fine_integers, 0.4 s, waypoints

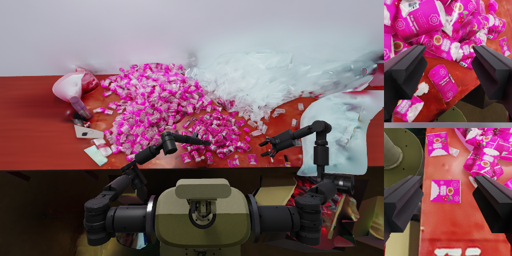R 428 -382 124, 0 62 -79, 100 0 0, 54. L 482 -39 116, 26 -61 -75, -38 -78 50, 49. Camera -116 18 1269, 53 2 -85, 0 -100 -2
42777,-38180,12440,-18362,-18370,-6290,5428,48186,-3929,11646,24560,-3819,4910,4873

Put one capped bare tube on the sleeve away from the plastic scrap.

42804,-38181,12450,-18345,-18375,-6293,5654,55065,8526,11188,24133,-9112,6780,5050
